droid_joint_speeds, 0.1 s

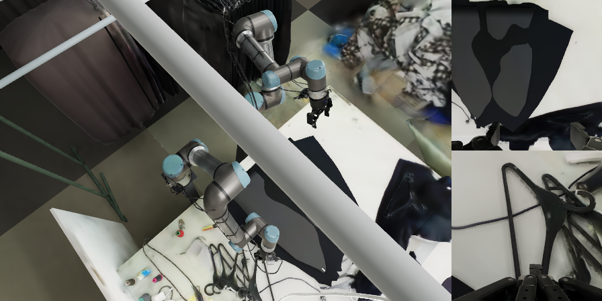R joints 92 -41 100 -167 -111 -144, 699 -247 108, 31 -35 -88, -63 -77 9, 0. L joints 73 -125 111 -103 -81 -15, 379 365 617, 48 2 -88, 0 100 2, 88. Camera 495 -356 1743, -26 23 -94, 67 75 0

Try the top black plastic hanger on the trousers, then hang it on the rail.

[0.02, 0.09, -0.19, 0.44, -0.15, 0.44, 0.62, 0.00, 0.00, 0.00, 0.00, 0.00, 0.00, 0.00]
